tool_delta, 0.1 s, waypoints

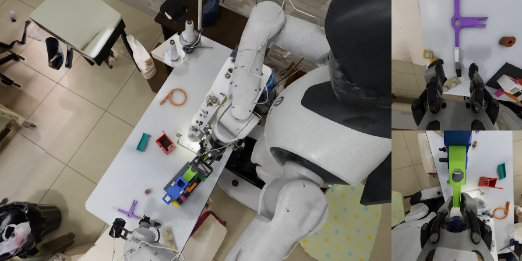R 31 713 68, -36 85 -39, -75 -2 66, 17. L -244 943 -215, -24 97 6, 33 2 94, 55. Camera 1017, 0 97 24, 100 0 0

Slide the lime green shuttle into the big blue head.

R505500504500501500483 L501500500500500500501
